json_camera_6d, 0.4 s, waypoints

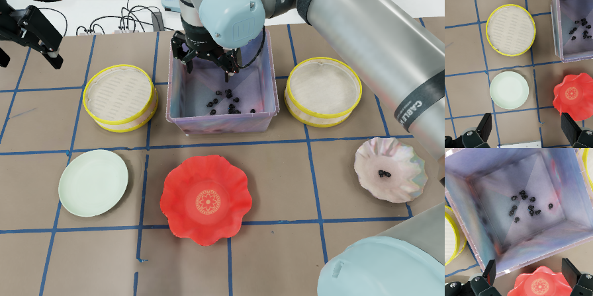R -31 -171 671, 5 41 91, 94 28 -17, 89. L -314 -139 476, 5 41 91, 99 7 -8, 89. Camera 791, -5 -41 -91
{"right": {"position": [-0.031, -0.171, 0.671], "rotation": [0.325, -0.870, 0.372, 0.945, 0.279, -0.172], "gripper": 0.089}, "left": {"position": [-0.314, -0.139, 0.476], "rotation": [0.094, -0.909, 0.406, 0.994, 0.066, -0.082], "gripper": 0.089}}

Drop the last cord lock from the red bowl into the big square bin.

{"right": {"position": [-0.030, -0.170, 0.667], "rotation": [0.313, -0.875, 0.369, 0.949, 0.267, -0.169], "gripper": 0.089}, "left": {"position": [-0.314, -0.139, 0.476], "rotation": [0.093, -0.910, 0.405, 0.995, 0.065, -0.082], "gripper": 0.089}}
